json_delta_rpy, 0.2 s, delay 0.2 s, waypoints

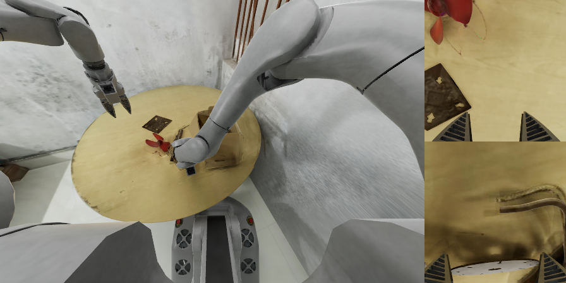R 440 164 22, 56 18 -81, -31 95 0, 103. L 552 479 225, 17 26 -95, -61 79 11, 58. Base. Head 0 50. Camera 44 25 598, 64 -1 -77, -1 -100 1

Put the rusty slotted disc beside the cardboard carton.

{"right": {"position": {"x": 1.4, "y": -0.7, "z": -3.0}, "rotation": {"roll": 0.0, "pitch": 0.1, "yaw": -0.1}, "grip": 0.93}, "left": {"position": {"x": 0.1, "y": 0.1, "z": 0.0}, "rotation": {"roll": 0.2, "pitch": -0.1, "yaw": -0.4}, "grip": 0.50}, "head": {"pan": 0.0, "tilt": -0.1}}
